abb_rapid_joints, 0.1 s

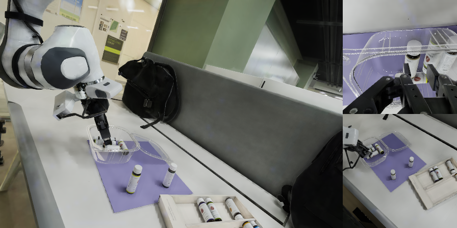R joints 61 36 -26 -153 14 206 44, 441 157 51, 47 -8 -88, 28 96 6, 30. Camera 127 -320 345, 76 61 -24, 65 -68 34
MoveAbsJ [60.6,36.3,-26.5,-153.4,14.1,206.0,43.9], vmax, fine, tool0;
g_MoveTo 29.7;

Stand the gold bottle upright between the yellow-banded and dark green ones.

MoveAbsJ [53.6,37.5,-22.7,-153.0,10.1,210.2,45.0], vmax, fine, tool0;
g_MoveTo 29.3;
